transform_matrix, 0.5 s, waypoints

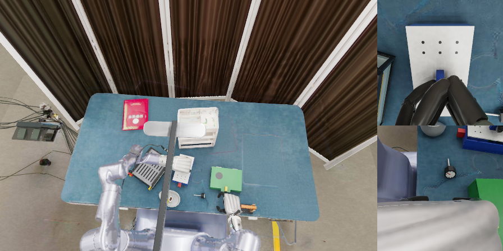R 216 -190 57, 11 68 -73, 99 -7 9, 39, tips -15 95 117, -32 123 143, -31 74 86, -43 74 67, -58 71 57. L 386 5 47, -9 1 -100, -18 -98 1, 10, tips 17 99 109, 43 105 137, 34 77 77, 47 83 63, 62 81 51. Camera 10 -39 1320, 45 3 -89, 8 -100 1
right matrix: -0.005 0.994 0.113 0.216 0.733 -0.073 0.677 -0.190 0.681 0.086 -0.728 0.057; gripper: 0.039; thumb: -0.015 0.095 0.117; index: -0.032 0.123 0.143; middle: -0.031 0.074 0.086; ring: -0.043 0.074 0.067; little: -0.058 0.071 0.057
left matrix: 0.980 -0.179 -0.091 0.386 -0.179 -0.984 0.009 0.005 -0.092 0.007 -0.996 0.047; gripper: 0.010; thumb: 0.017 0.099 0.109; index: 0.043 0.105 0.137; middle: 0.034 0.077 0.077; ring: 0.047 0.083 0.063; little: 0.062 0.081 0.051

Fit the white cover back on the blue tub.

right matrix: -0.005 0.994 0.112 0.216 0.733 -0.072 0.676 -0.190 0.680 0.086 -0.728 0.057; gripper: 0.045
left matrix: 0.979 -0.180 -0.091 0.384 -0.180 -0.984 0.009 0.005 -0.091 0.007 -0.996 0.038; gripper: 0.000
